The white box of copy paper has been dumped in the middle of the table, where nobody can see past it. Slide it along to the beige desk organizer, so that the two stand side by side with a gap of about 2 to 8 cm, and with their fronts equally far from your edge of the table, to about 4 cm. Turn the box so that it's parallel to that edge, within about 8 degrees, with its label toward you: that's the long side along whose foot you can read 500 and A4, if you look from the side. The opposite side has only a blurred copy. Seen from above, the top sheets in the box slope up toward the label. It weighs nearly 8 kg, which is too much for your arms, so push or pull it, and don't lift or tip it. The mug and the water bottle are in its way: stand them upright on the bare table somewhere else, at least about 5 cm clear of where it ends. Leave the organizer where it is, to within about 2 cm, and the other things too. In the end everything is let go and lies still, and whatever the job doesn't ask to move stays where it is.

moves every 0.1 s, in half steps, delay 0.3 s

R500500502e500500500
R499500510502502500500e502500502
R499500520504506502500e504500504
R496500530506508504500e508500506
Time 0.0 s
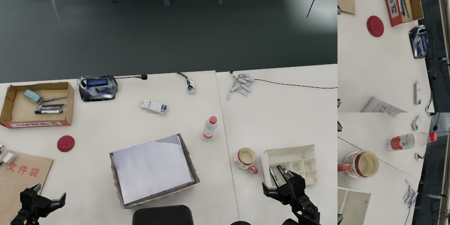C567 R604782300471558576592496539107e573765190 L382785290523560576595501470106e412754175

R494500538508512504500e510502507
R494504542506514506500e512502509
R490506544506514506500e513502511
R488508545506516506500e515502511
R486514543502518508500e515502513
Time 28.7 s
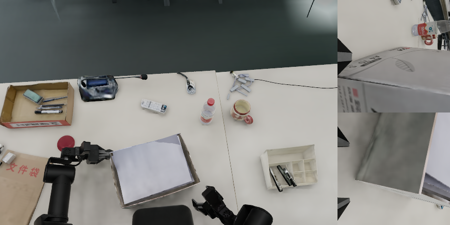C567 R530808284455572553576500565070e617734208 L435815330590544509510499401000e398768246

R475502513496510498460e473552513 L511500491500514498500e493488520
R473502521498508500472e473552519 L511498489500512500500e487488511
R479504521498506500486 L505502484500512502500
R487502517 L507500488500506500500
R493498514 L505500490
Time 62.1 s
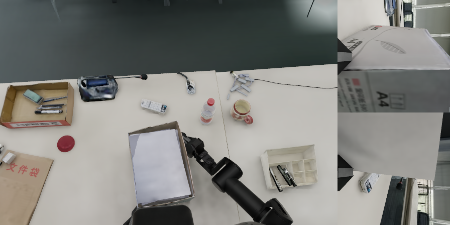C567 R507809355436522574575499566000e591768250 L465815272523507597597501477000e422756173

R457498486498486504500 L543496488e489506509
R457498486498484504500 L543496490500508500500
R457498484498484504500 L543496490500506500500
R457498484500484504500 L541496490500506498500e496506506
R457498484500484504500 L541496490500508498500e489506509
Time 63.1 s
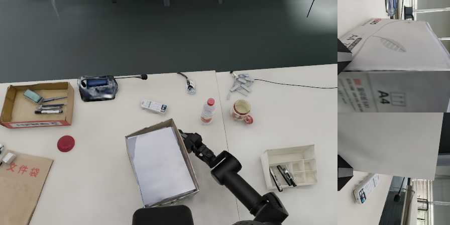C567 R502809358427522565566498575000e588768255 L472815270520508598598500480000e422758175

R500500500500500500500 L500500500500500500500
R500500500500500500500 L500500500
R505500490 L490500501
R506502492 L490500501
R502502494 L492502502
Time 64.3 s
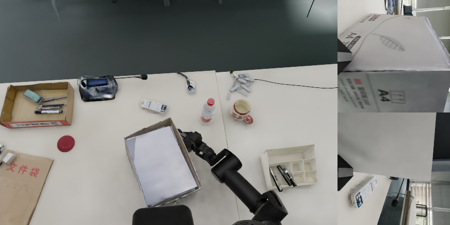C567 R501808358424521561562498578000e588767257 L473815269520507598598501480000e420758175

R524492509 L478492505486516505500
R526492507 L474492505484520505500
R526492507 L474490505486518505500
R526492505498504498514 L476490505486518505500
R528488505496504496508 L476490507486518505500
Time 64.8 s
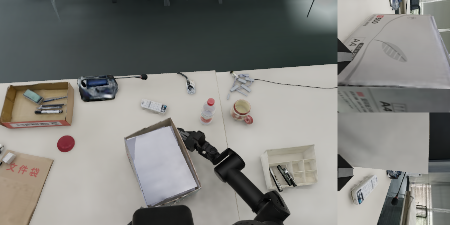C567 R505807358423521561562499579000e590766256 L468815270529516595596501471000e411753175

R532486506496506496505 L476490507486518505500
R524490505498504496500 L484492505490512503500
R520490503496504496509 L486488507492512504500
R522488501494506496510 L485484511490514505500
R524482501496508494508 L483480517492514508500
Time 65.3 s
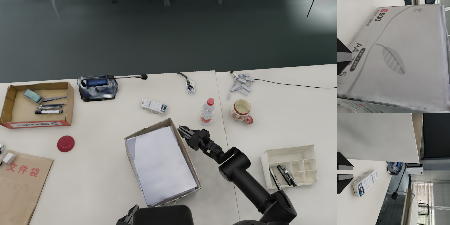C567 R510804359425523561563499578007e595763256 L462813271542529586590500456000e395744179

R524484499494508494500 L485478517490514505500
R516490501496504496500 L489488509494508504500
R516490503498504496511 L491486512496510504500
R520490503496506494511 L487486511492512506500
R524484503494508494507 L485478519492514508500
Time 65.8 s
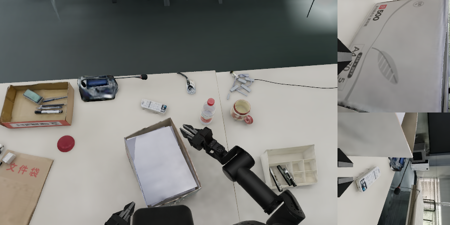C567 R514801358428528563566500575016e600760254 L459809274550538578584500446000e383736186

R522484501494508494500 L487480515490514507500
R518488501496504496500 L489482513494512506500
R512496503 L496490506498506502500
R508502504
R506502504
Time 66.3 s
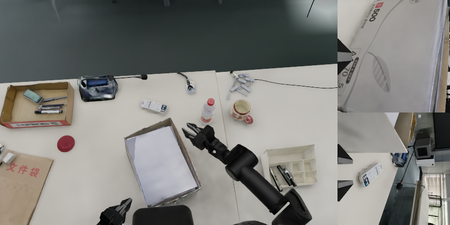C567 R517797357431533565569501573026e603757254 L456806278556546569578500437000e375729195

R506502504
R506502504
R506500504
R504500502
hold
hold
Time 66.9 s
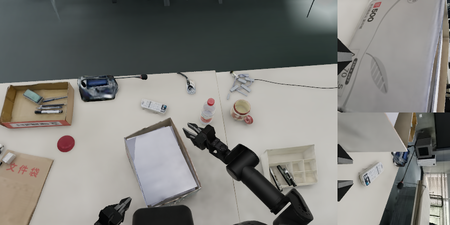C567 R518797357432534564569501573026e604756254 L456805278557547568577500436000e374727197

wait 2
R502496502500504500500e500500498
R508488504498510502500e504498494
R514476503494516508500e507498488
R522468499487522509500e511496481
R526462491483528509500e513494477
R527458479481528509500e517492473
R526460463478526507500e518490469
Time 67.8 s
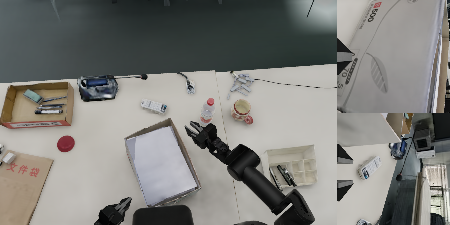C567 R520795359436534569574504567026e605756253 L456805278557547568577500436000e374727197

R523462447476524501500e520488469
R516460429478518497500e520484467
R511462412478510491500e520482467
R509464400479506485500e520482469
R507464396483500481500e518482471
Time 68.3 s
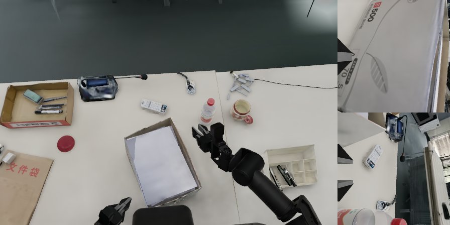C567 R528785351454548575589520541026e609753246 L456805278557547568577500436000e374727197

R506468394487494479500e517480473
R507470398491492478500e515480475
R507474408495492478500e513482479
R506480424497490480500e511486485
R505486442499492484500e507490488
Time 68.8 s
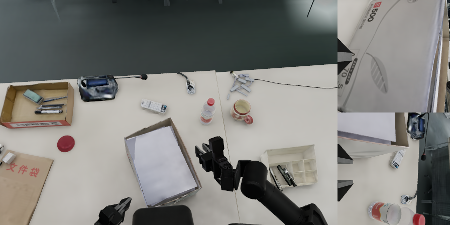C567 R531777325465566567592512536026e614748239 L456805278557547568577500436000e374727197

R504490468500496492500e505494490
R501496484e502496494
R500500496
hold
hold
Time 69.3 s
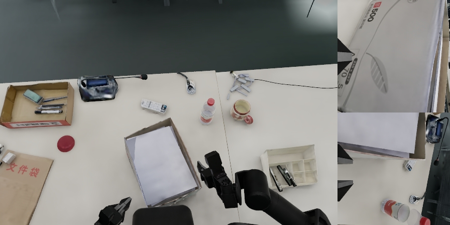C567 R533773311471572564591500541026e616746236 L456805278557547568577500436000e374727197

hold
L498502504e502504498
L495506514504504504500e506512494
L486514529510508509500e513524491
L478520547511510513500e519536487
L469528560511510517500e525548487
L460528576513510519500e532560492
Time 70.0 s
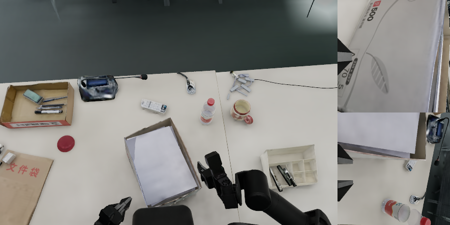C567 R533773310471572563591500541026e616745235 L455806279558547567575502434000e375729196

L453532588511510521500e538572498
L447532599509508520500e544582508
L442526607505506518500e549588521
L442522611501502516500e554592533
L448514613497500512500e559592549
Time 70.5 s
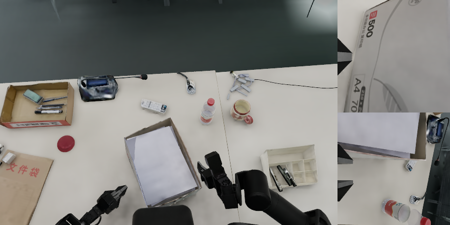C567 R533773310471572563591500541026e616745235 L447814294558551563565517426000e382743194

L458506612496498506500e561588563
L466496610494498500500e562582577
L481488603490500495500e561572587
L493476598490500491500e561560593
L507468589491500487500e557546593
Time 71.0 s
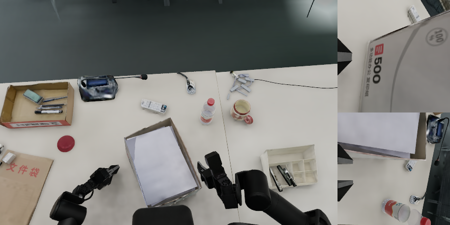C567 R533773310471572563591500541026e616745235 L436821319555560558560520423000e396764204

L516464579491500485500e551534589
L520462567493502486500e546524581
L521462553495504486500e538514568
L518470539497504488500e527508552
L511480525498502494500e516504531
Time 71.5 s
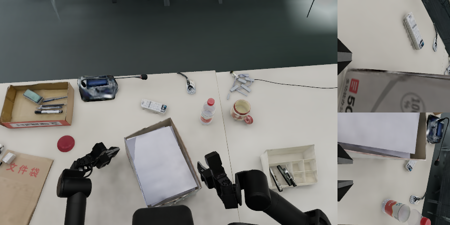C567 R533773310471572563591500541026e616745235 L437816338561561550560506420000e410777225

L503492512e507502512
L500498506
hold
hold
hold
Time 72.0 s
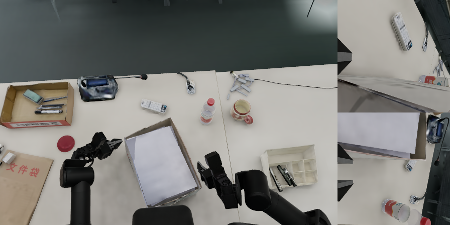C567 R533773310471572563591500541026e616745235 L440811345567558547558500418000e416779234

R490500493 L502502502500504500500
R479498489 L506504502500508500500
R480498491 L504502502
R480498491 L504502502500506500500
R477498489 L506504502500508500500e480492509
R469496486 L508504502500510500500e477490513
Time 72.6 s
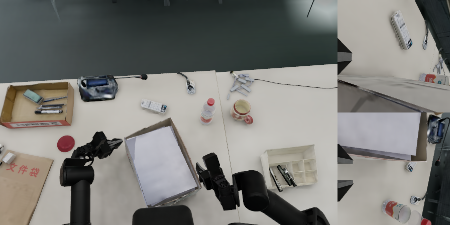C567 R531773309472572563591500541026e615747237 L441811345568558545556500417000e415778236

R469496486 L506504502500510502500
R471496488 L506504502500510500500
R482506491496498500495 L512508503500518500500
R492512498492498498495 L516512505500526500500
R500522502490500495500 L518510507500524502500
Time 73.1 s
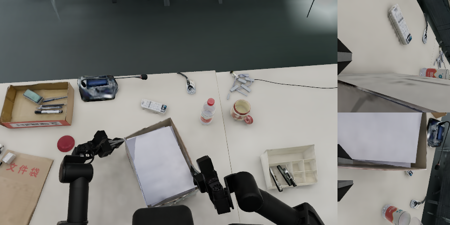C567 R525773306472572564591499541026e612750241 L443812346571558540550500413000e412777239

R500528502488500495500 L516508507500522502500
R498526498488500495500 L514508505500518500500
R498522500494500498500e505490514 L514508499500520500500
R498520500e510486503 L520510491500524500500
R502514500 L516508493500516500500
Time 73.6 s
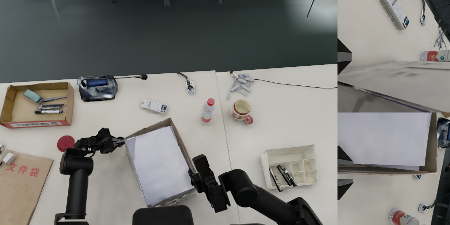C567 R524777305474578557591500542022e610752245 L447814347577558526532500405000e410774247

R500508498498500500486 L508504494500506500500
R500506500500500500486 L504500492
R502506500500502500491 L505500490
R500504498e508486506 L503500490
R506504502e514478507 L505504486
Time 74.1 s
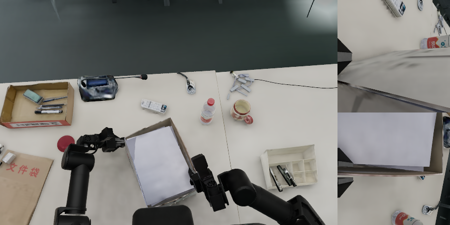C567 R523780306474578557591500542012e611751246 L450816345580558517520500402000e410773251

R512502505 L507508484
R514502509 L509510482
R515504511500502498507 L507508486
R517504513 L509508486
R519504513 L509510482
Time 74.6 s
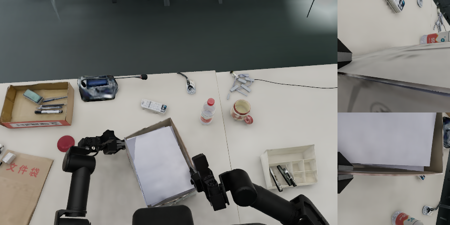C567 R523780306473578556591502542007e613748246 L452816343580558517520501402000e410774249

R521504515502502494500 L511510481
R523504515502502494500 L511510479
R525504515502502494500 L513510477496504498500
R527504515502504494500 L513510477494504496500
R529504516502504492500 L513510475494502496500
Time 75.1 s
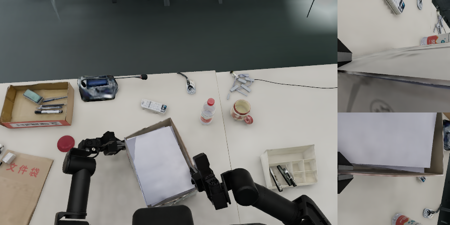C567 R523780306470578554590503544007e614747245 L452816343579558520522503403000e410774247

R529504516502502492500 L515510475
R531504516504500494500 L515510473498502496500
R531504516504502494500 L516508471498502494500
R535504518504502492500 L518508469496502494500
R533504518502500492500 L518508469496502494500
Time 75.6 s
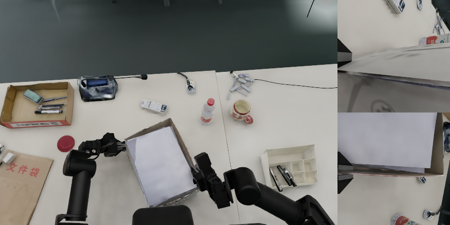C567 R525780306468579553588504546008e616744245 L452817341579557521524502403000e410775244

R535506518502500492500 L520508469496502494500
R535506518504500492500 L520508469496502494500
R535506518504502492500 L520508469496502494500
R535504518504502492500 L522508469498502492500
R500500500500500500500 L500500500500500500500
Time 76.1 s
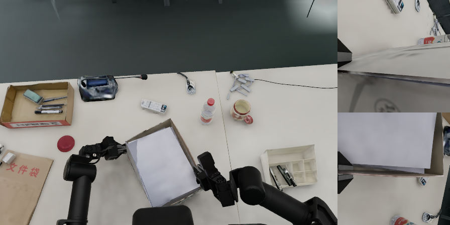C567 R527780306466578552586505550008e618739243 L453817338580554524527502404000e411776240

R500500500 L500500500500500500500
R490500501 L498500508
R490500501 L498502506
R492500500e498504502 L498500504
R494500498
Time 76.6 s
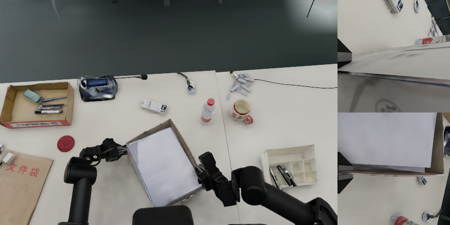C567 R528780306466579552586503551007e619738243 L454817337581553526529502404000e412777238

R494500500
R502500506502500500500 L506504492498504498500
R509504513504504496500 L513506485496510498500
R513504513504504498500 L513508485496506500500
R515504515 L515508483
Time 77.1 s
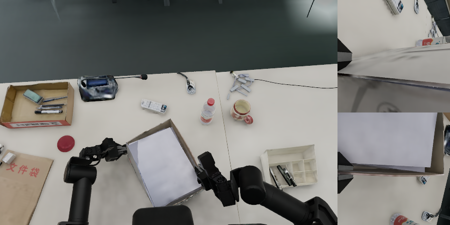C567 R528780307467579552586503551007e619739243 L453817338581552526529502404000e412777239

R517502515 L515510481
R519502517 L517510477
R521502519502504496500 L519510475496504498500
R523502519504504494500 L519512473496506496500
R525502519504502494500 L521512473496506496500
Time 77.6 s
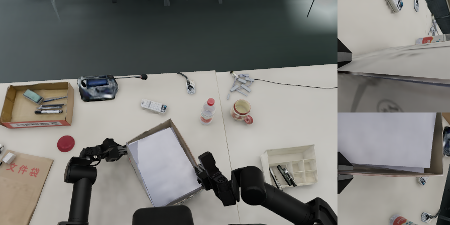C567 R528780307465578552586504551007e619738243 L454817337581553525529502404000e412777238

R525502519504502494500 L522510471494504496500
R527502519504502492500e504494496 L524510469494504496500
R527502519504502494500e504494494 L524510469496504494500
R529502522504502494500 L524510467496504494500
R531502522504502494500 L526510467496504494500
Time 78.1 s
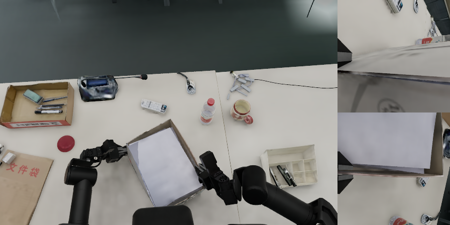C567 R529780307464578551585504553008e620736242 L454817336581552527530503405000e412777237

R533504522504500494500 L526510465496504494500
R533504522504500494500 L526510465496504492500e497500476
R535504522504502492500 L528508463496504492500e497500476
R535504522504502492500 L528508463496504494500
R535504522504500492500 L528508465498504494500
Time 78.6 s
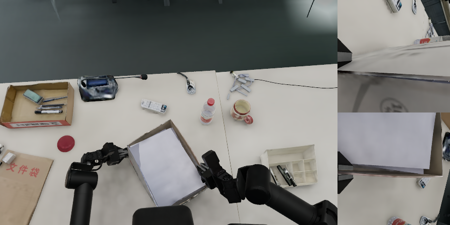C567 R531780307461578549582505556008e622733240 L455817334582549530533503406000e413778233

R535504522504500492500 L528508465498504492500
R535504524504500492500 L530508466496502492500
R535504524504500492500 L530508466496502492500
R535504524504500492500 L530506466496504492500e499500476
R535504524504500492500 L530506466498504492500e495498478
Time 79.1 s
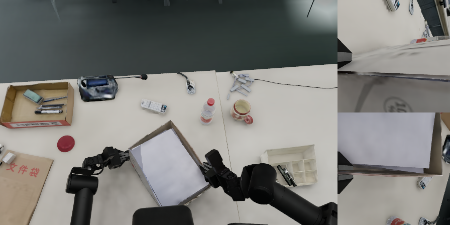C567 R533780308459578548580505560008e623730239 L457817331583545533536503407000e413778229

R535504524506500494500 L530506466498504494500
R537504524506500492500e501504488 L530506466498504494500
R535504524504502492500 L530506466498504494500
R533504526504502494500 L530506468498504492500
R533504526504500494500 L530506468498504492500
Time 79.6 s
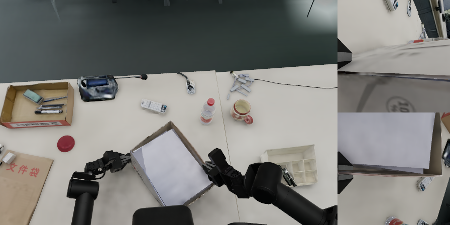C567 R536780309457578546577505564008e624729236 L459818329583542537539502408000e413778224

R535504526504500492500 L532504466496504492500
R537504526504502492500 L532504466496504494500e497496478
R537502526506502492500 L532504466498504494500e493496480
R535502526506500494500 L532506466498504494500
R535502526504500494500 L532504468498504494500
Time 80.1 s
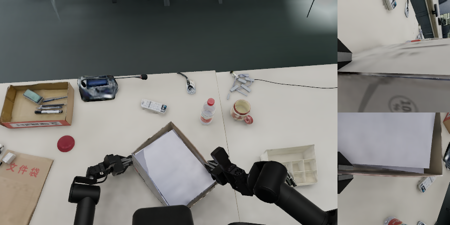C567 R539780310455578544574505567007e623729235 L460818326583538540542502410000e415778220

R535502526504502492500 L532504468498504494500
R537502528506502492500 L534504468498504494500
R535502528506500492500 L534504468498504494500
R535502528504500494500 L534504468498504496500e495494480
R535502526504500494500 L534504468498504496500e493494480
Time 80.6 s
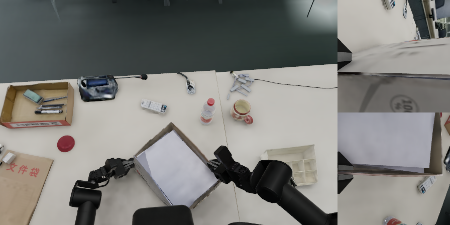C567 R541780311453578542571505570007e623729233 L462818323583536543545502411000e414778217

R537502528506502492500 L534504466498504494500
R537502528506502492500 L534502466498504494500
R535502528506502492500 L536502466496504494500
R535502528506502492500 L536502468498504494500
R535502528504500494500 L536502468498504494500
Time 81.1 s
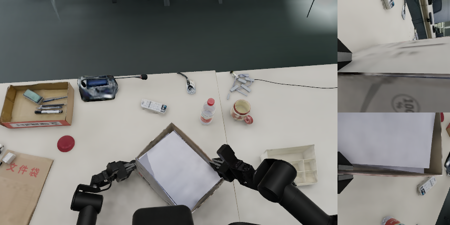C567 R544780312451578540568505573008e624729232 L464818321582534547549502413000e414777213

R535502528504500494500 L536502468498504494500e495494484
R535502528506500492500 L536502468498504494500e493494486
R535502528506500492500 L536502468498506496500
R536502530506502492500 L538502466498506494500
R536502530506502494500 L538502466498504494500
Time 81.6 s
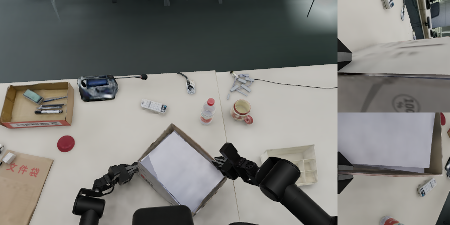C567 R546780313449577538564505576007e624728231 L466818319581532550552502415000e415776209

R536500530506500494500 L538502468498504494500
R534500530504500492500 L538502468498504494500
R534500530504502492500 L538502468498504494500e495494486
R534500530506502492500 L538502468498504494500e493492488
R534500530506500494500 L540502466500506496500
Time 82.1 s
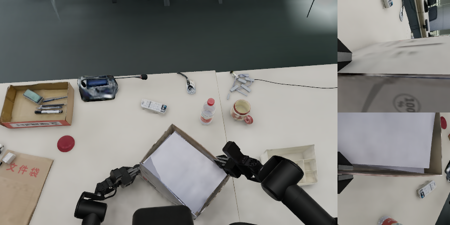C567 R549780314447577535561505579007e624727230 L468818316580530553555502416000e416776206

R534500530506500494500 L540502466500506494500
R534502530506500492500 L540502466498504494500
R532500530506500492500 L538502468498504494500
R532500530506500492500 L540502468498504494500e499494488
R534500530506500494500 L540502468498504494500e497494488
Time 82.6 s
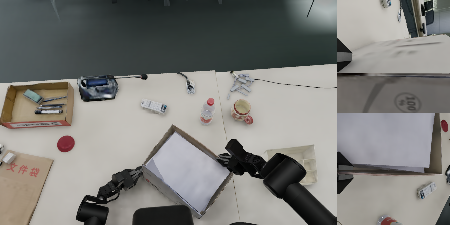C567 R551780316446577533557505582007e625725231 L471818314578527556557502418000e415775204

R532500530506500494500 L540502468498504496500
R532500530506500494500 L540500468500504496500
R532502530506500492500 L542500466500504494500
R532502530506500492500 L542500468498506494500
R500500500500500500500 L500500500500500500500
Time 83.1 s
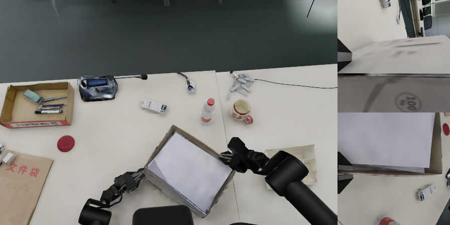C567 R553780318444577531553505585007e625724231 L473818313576525559561502421000e416774202

R500500500500500500500
L496500504
hold
hold
hold
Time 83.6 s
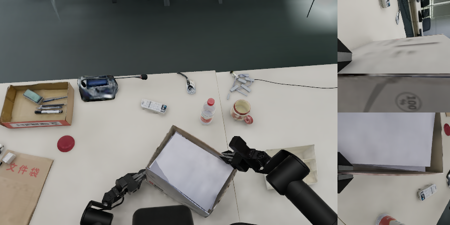C567 R554780318444577530553505585007e625723232 L474818312576524560562502421000e417774200

hold
R507498510504502494500 L506502492498502498500
R515498519509504488500 L515502487498506494500
R517498521509504490500 L517502485
R519496525506502494500 L521502483
R521496525506502496500 L523502479e490494493
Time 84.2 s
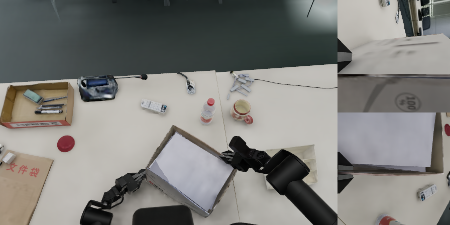C567 R554780318445578530552504585007e625723232 L474817312577523560561501421000e417774201

R523496527506504496500 L525504477e488494495
R524496529508504494500 L527504475
R526496529508504494500 L529504476498504498500
R527496527506504494500 L529504476
R527496527506504494500 L529504476
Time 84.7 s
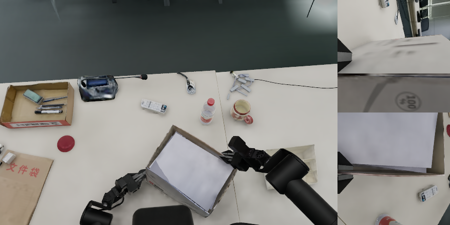C567 R555780319445578529551504586007e625722233 L474817311576523561562501422000e415774201

R527496527506502494500 L531504476498504496500
R527496527506502494500 L533504474
R529498528506502494500 L533504474498504496500e496496494
R529498528506500494500 L535502474498504496500e494496494
R530498530506500494500 L538502472498504496500
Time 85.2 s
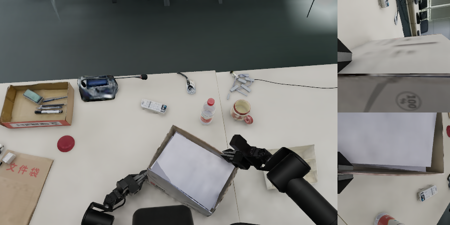C567 R556780320444578528550504587007e626721233 L476817311575522562564502423000e416774200

R530500530506500494500 L538502470500504496500
R531500528506500494500 L540502470500502496500
R531500528506500492500 L540502472
R531500528504502492500 L540502470498504494500e502498492
R531502528504502494500 L540502470500504494500
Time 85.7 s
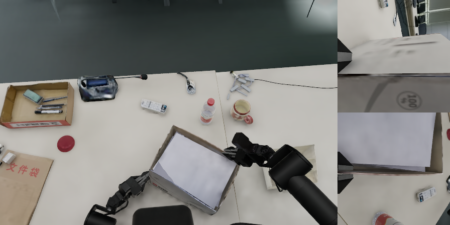C567 R558779322443577527546503589007e626719235 L478818309573520565566502425000e416773199

R531502528506500494500 L542502470500504496500
R531502528506500494500 L542502470498504496500
R500500500500500500500 L500500500500500500500
R500500500500500500500 L500500500500500500500
L494500504
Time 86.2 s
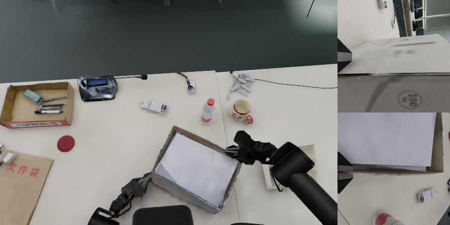C567 R560779323442578524542504590007e626718236 L480818308570518569570502428000e417773197

L494500502
hold
hold
hold
R506502508504500496500 L508500492500504498500
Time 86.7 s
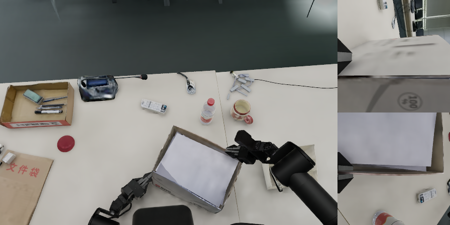C567 R560780324442578524542504590006e626718236 L479818308571518569570501428000e418773197

R511504517506502492500 L517500487498508496500
R513504519506504494500 L519502485498506498500
R515502521506504496500 L523502483
R517502521506504496500 L525502481
R500500500500500500500 L500500500500500500500
R500500500
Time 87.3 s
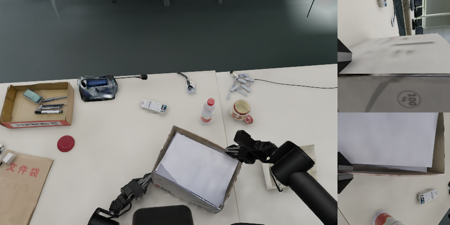C567 R560780324442578524541503591007e626717237 L480817307572517568568501427000e417773197

R496500494
R496500494 L504500498
R496500496 L504500498
R496500496 L504500498
R496500496
